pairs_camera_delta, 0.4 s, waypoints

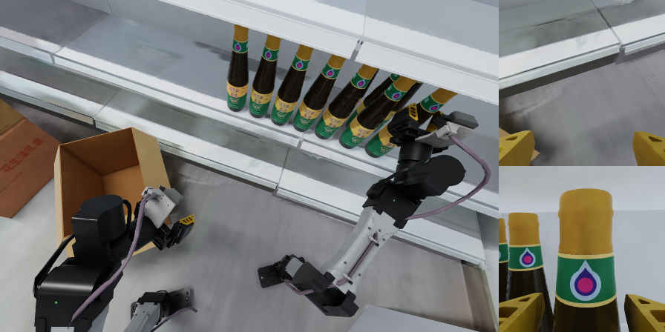R 414 -128 469, 33 -93 15, 94 33 -5, 54. L -176 109 501, 46 -26 85, 77 60 -23, 66. Camera 905, 11 -46 -88

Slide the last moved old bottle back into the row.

R: position x=-11 y=+28 z=-19 rotation rx=+0.7 ry=+0.7 rz=+0.2 grip=+1 | L: rotation rx=+0.1 ry=+0.0 rz=+0.0 grip=+1
